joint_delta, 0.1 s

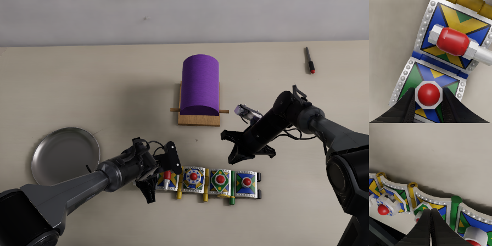R joints 6 115 -66 38 63 -7, 282 -109 67, -27 51 -82, -13 -86 -50, 0. L joints -43 100 -50 14 42 21, 244 127 58, 18 9 -98, -94 -27 -20, 26. Camera 10 -1 872, 43 3 -90, 1 -100 -3

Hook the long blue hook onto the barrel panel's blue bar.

L563479544393438625498
